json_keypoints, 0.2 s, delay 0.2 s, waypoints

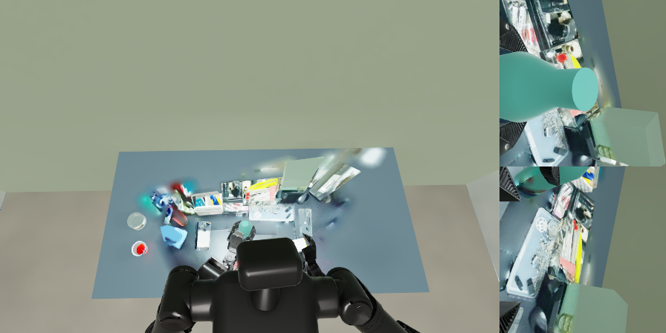R 233 -157 215, 77 32 -55, 37 -93 -1, 103. L 305 49 143, 77 -32 -55, -39 -92 0, 63. Camera 39 38 1516, 39 -1 -92, -2 -100 0
{"right": {"points": [139.6, -195.2, 281.1, 209.5, -100.3, 215.7, 255.6, -214.4, 215.1]}, "left": {"points": [212.5, 87.5, 209.7, 288.4, 10.3, 143.2, 320.8, 87.1, 143.3]}}

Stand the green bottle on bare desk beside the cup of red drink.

{"right": {"points": [139.5, -195.7, 281.5, 209.3, -100.6, 216.2, 255.4, -214.6, 215.3]}, "left": {"points": [215.7, 86.9, 211.7, 300.6, 28.7, 146.5, 316.8, 67.9, 146.4]}}
